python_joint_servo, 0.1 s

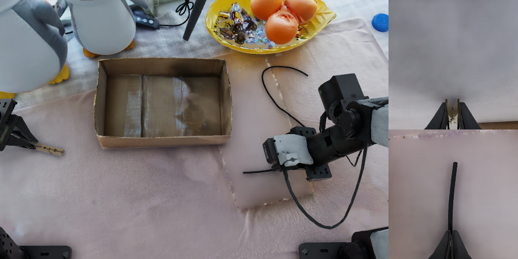R joints 9 88 35 -38 -33 -92, 182 -187 14, -11 53 -84, 98 19 -1, 3. L joints 19 104 55 -59 25 -53, 230 315 18, -13 -49 -86, 97 -24 -1, 11. Camera -2 25 709, 36 -6 -93, -1 -100 5
right.servo_j([0.165, 1.536, 0.609, -0.672, -0.575, -1.607])
right.gripper.move(0.003)
left.servo_j([0.336, 1.823, 0.958, -1.026, 0.434, -0.925])
left.gripper.move(0.011)

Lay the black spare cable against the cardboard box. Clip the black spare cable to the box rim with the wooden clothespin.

right.servo_j([0.166, 1.532, 0.600, -0.664, -0.554, -1.606])
right.gripper.move(0.000)
left.servo_j([0.336, 1.825, 0.951, -1.018, 0.433, -0.925])
left.gripper.move(0.007)
